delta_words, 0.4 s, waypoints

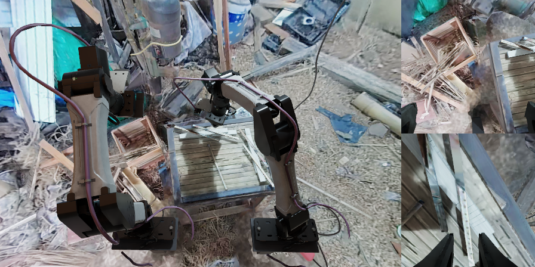R 56 783 541, -6 100 5, 41 -2 91, 20. L -227 554 434, 1 89 46, 100 0 -2, 90. Camera 869, -1 85 53, 100 1 0

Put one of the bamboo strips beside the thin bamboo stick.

R left 7 down 10 near 4 tipnear 3 ccw 6 tipright 3 close 1
